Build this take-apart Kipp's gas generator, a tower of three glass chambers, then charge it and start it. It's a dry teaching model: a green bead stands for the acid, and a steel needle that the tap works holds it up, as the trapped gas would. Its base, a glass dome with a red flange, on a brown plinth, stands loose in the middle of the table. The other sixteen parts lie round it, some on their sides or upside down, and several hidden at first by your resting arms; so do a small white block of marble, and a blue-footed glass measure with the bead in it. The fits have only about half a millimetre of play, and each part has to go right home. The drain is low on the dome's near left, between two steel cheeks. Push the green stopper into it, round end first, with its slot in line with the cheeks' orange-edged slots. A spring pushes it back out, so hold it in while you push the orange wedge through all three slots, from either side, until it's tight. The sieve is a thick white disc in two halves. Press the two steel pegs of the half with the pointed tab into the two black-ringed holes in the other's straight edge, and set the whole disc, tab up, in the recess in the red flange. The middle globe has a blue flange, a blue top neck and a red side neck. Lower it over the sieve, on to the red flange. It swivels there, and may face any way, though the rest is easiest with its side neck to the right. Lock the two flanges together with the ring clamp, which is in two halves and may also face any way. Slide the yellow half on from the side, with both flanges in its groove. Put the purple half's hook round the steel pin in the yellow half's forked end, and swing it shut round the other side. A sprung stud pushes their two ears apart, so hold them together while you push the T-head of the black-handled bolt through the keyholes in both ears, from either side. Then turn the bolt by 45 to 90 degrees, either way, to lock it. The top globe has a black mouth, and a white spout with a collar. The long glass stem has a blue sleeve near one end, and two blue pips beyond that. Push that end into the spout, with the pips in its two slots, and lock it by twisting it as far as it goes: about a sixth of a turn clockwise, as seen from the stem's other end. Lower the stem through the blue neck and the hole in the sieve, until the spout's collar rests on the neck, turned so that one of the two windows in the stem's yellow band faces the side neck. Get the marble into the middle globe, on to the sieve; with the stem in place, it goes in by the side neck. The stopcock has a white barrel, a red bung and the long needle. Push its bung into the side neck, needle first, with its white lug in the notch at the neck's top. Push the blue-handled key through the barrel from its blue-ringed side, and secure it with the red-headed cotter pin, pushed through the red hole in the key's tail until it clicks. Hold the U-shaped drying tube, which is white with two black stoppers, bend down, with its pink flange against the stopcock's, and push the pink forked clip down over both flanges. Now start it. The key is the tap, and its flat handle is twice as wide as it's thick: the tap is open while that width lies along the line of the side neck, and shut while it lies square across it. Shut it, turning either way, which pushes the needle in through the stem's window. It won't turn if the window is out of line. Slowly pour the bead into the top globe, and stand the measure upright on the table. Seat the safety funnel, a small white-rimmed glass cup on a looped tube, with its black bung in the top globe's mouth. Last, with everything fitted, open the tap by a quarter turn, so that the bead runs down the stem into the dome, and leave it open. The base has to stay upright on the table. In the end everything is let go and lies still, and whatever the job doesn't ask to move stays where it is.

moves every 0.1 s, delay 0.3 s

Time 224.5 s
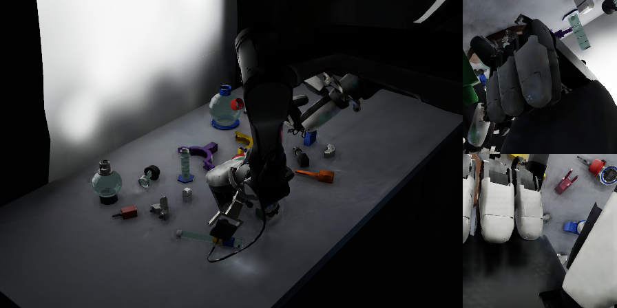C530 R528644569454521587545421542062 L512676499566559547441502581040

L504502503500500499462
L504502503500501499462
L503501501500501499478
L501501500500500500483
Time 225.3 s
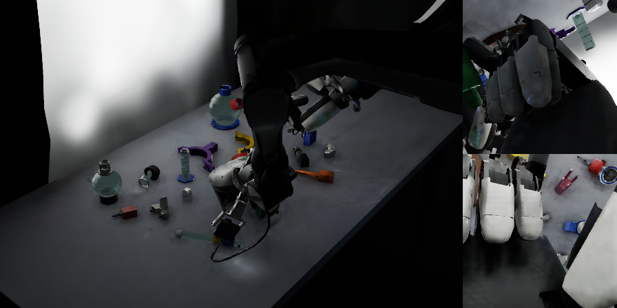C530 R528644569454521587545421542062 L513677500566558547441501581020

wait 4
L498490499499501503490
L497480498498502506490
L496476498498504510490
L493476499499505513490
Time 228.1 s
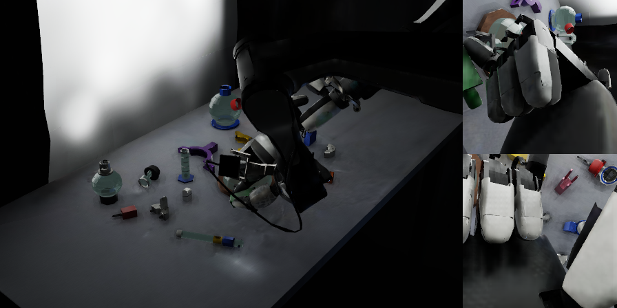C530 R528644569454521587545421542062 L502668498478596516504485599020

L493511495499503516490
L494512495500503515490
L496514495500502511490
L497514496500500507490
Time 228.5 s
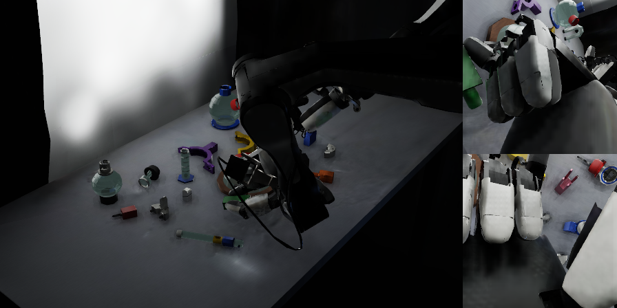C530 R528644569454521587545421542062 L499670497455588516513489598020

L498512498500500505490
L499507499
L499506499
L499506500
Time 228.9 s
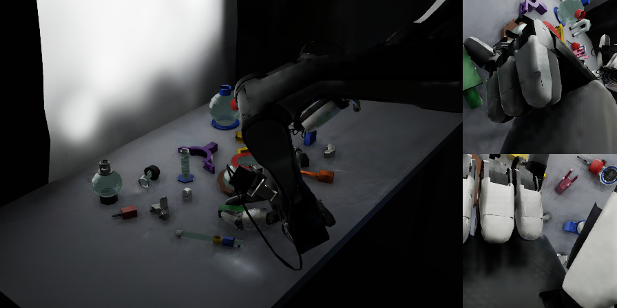C530 R528644569454521587545421542062 L497675496445582517516491598020

L498507500
L499508500500500501490
L499505499
L500502500
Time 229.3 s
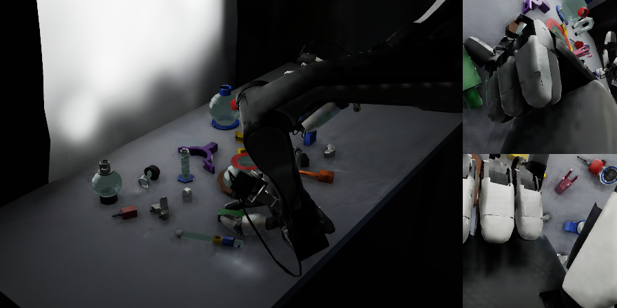C530 R528644569454521587545421542062 L497677496444581517517491598020

hold
hold
L500501500500500500524
L500501499500500500524
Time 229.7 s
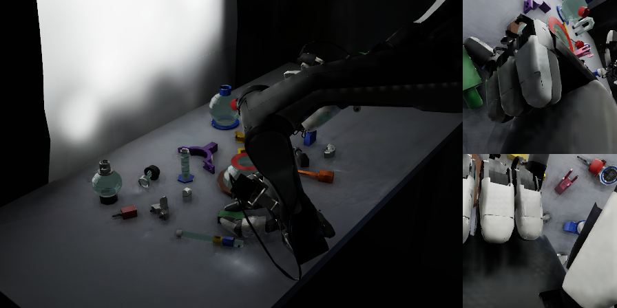C530 R528644569454521587545421542062 L497678496443580517517491598020

L500501499500500500517
L499502499500500499512
L499502499500500499508
L500502498499500500506
L500502498499500500505
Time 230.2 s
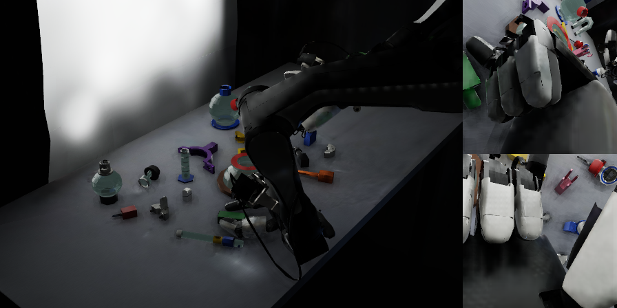C530 R528644569454521587545421542062 L497677496442580519517490598032

L500502498499500500505
L500502498499500499505
L500502498499500499505
L500502498499500500505
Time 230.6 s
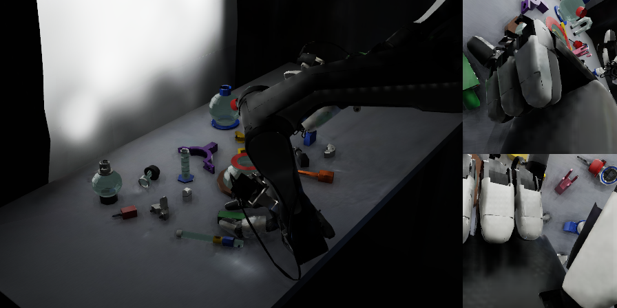C530 R528644569454521587545421542062 L497677496442580519518490598033

L499491498499499500505
L499480498499499500505
L500468499501500500505
L501458502503502502505
L500468503503501502500
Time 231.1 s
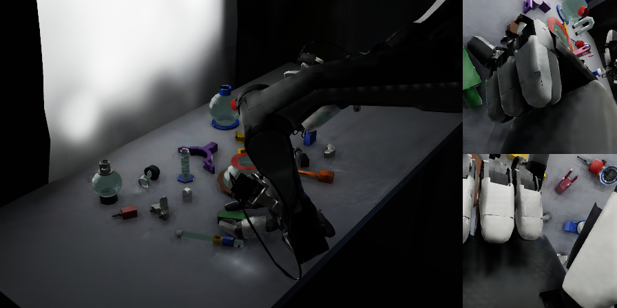C530 R528644569454521587545421542062 L497677494444582514515493599034

L499480506504501502500
L500489507504501502500
L501492506503501502500
L501492506503501501500
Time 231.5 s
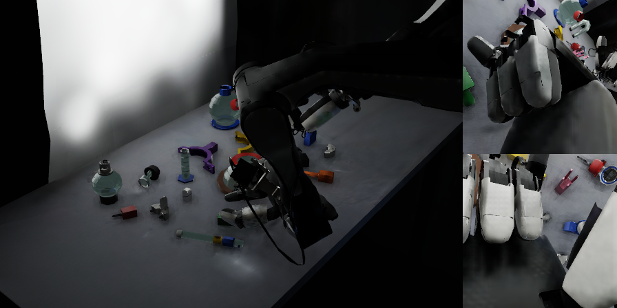C530 R528644569454521587545421542062 L497669493443581514516494599034

L501492507504501501500
L501494505
L500496503
L500498501
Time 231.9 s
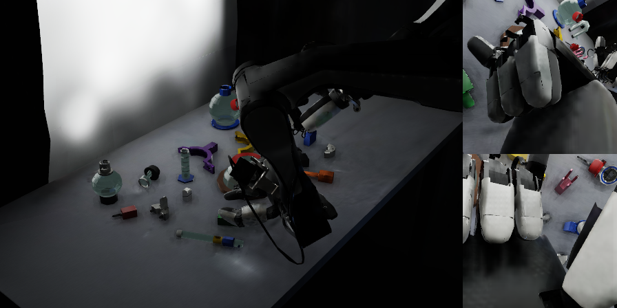C530 R528644569454521587545421542062 L497668494443581516517493598034

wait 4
L497497500500500496500
L493493500500501493500
L488489502500502490500
L484488503501503487500
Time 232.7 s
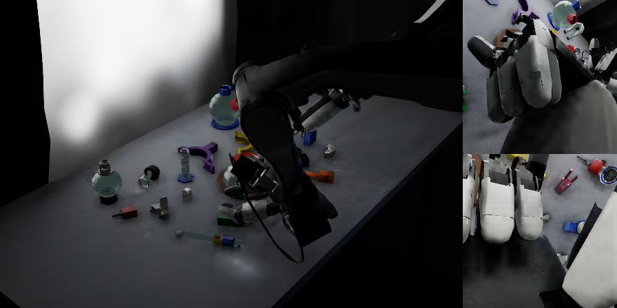C530 R528644569454521587545421542062 L497667494445582517517490598034

L482489504501504486500
L480490503500504487500
L479493502499504487500
L479495501498503487500
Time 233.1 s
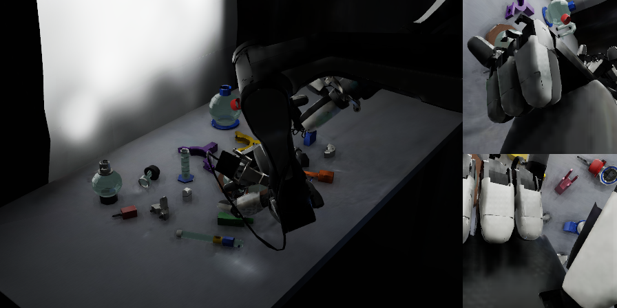C530 R528644569454521587545421542062 L496665497466591522519484597034

L477497498497502487500
L476498497496502487500
L473498493495500488500
L470499491494499488500
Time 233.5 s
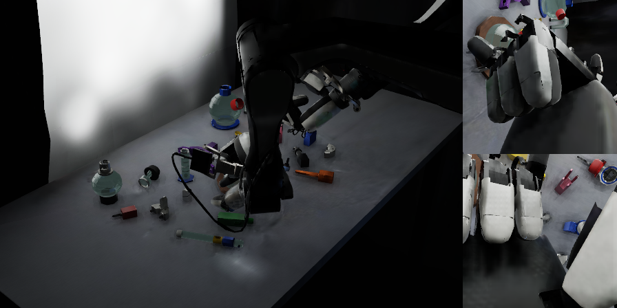C530 R528644569454521587545421542062 L493665498492597522522480596034

L467500487493498488500
L464500485492497489500
L463500483492497489500
L465500485494497490500
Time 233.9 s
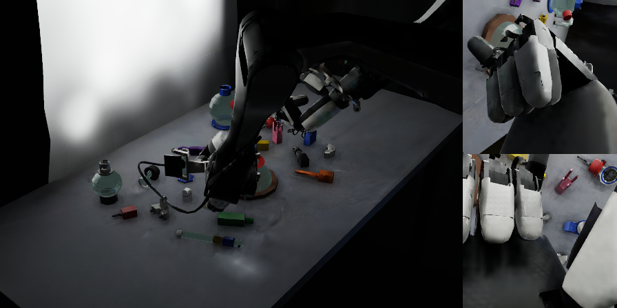C530 R528644569454521587545421542062 L487666495516598514519483597034

L471500489496497495500
L479501492497499497500
L486502493497500496500
L488503494498500496500
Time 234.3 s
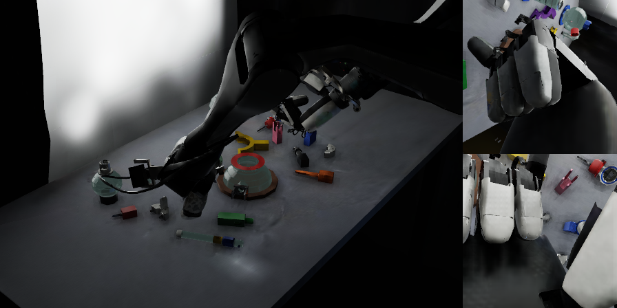C530 R528644569454521587545421542062 L476667489530595504514491599034

L487501494498499497500
L489501494498499498500
L491502495498499498500
L492502495498500498500
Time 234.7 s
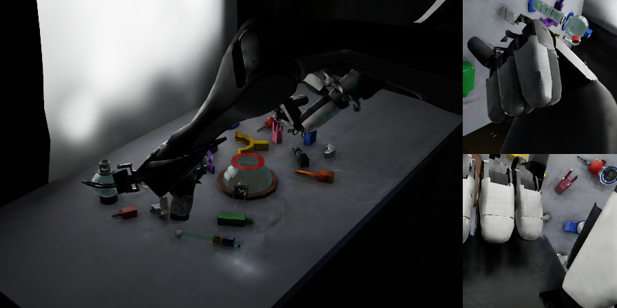C530 R528644569454521587545421542062 L473667486537593501513494599034

L492502496498500498500
L493501497
L495500499
L498500500
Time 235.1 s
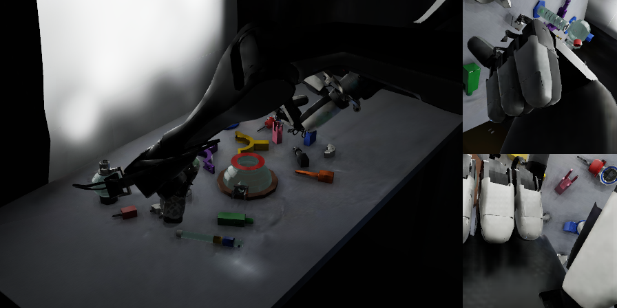C530 R528644569454521587545421542062 L471668484541591498513496599034

hold
hold
hold
L506502505500499496500
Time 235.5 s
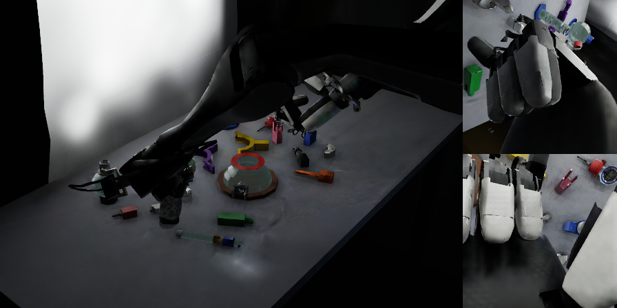C530 R528644569454521587545421542062 L470668484541591498513497599034

L514504510499498492500
L524507516498498489500
L530509520498498486500
L526508518499499489500
L526509518499499490496
L527509516498499489500
